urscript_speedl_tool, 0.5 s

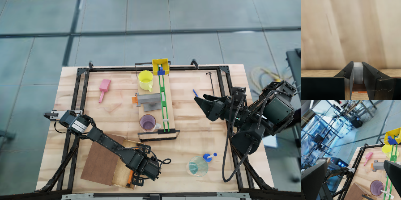R 164 560 251, -76 22 61, 56 70 44, 80. L -55 994 65, 11 99 -2, -21 0 -98, 12. Camera 1036, -2 92 40, 100 2 0

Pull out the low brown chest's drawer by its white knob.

speedl(in_tool([0.000, 0.000, 0.000, 0.00, 0.00, 0.00]), a=5) # right
rq_move(0) # right
speedl(in_tool([0.042, 0.001, 0.007, 0.00, 0.00, 0.00]), a=5) # left
rq_move(255) # left
